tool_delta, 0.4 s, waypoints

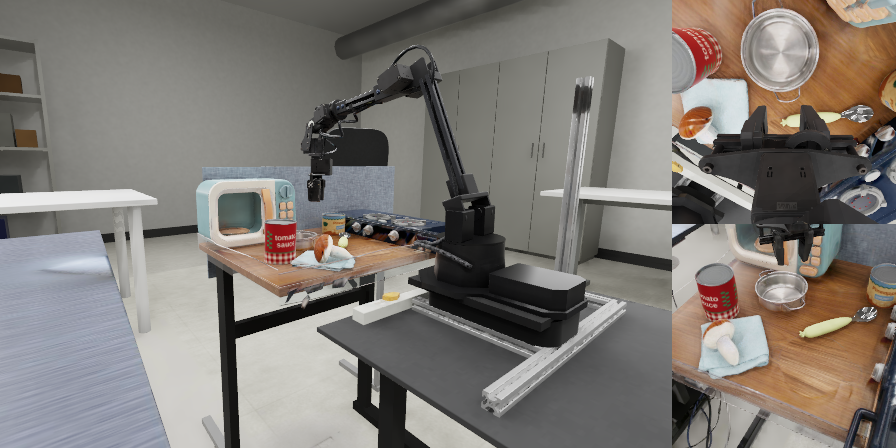R -47 85 850, 0 100 0, 19 0 98, 33. Camera 208, 0 17 99, 100 -1 0

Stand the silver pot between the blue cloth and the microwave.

done
